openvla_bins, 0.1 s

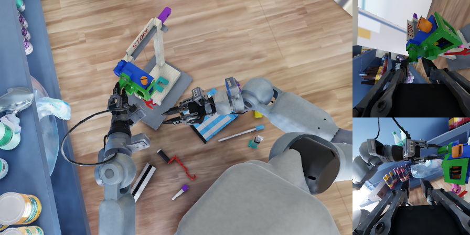R -34 3 1075, -96 26 10, -16 -80 57, 28. L -177 -94 1089, -8 -81 58, 39 51 76, 34. Camera 1433, 0 -27 -96

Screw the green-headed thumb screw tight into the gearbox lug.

128 128 128 128 128 128 73 128 129 129 119 140 125 86
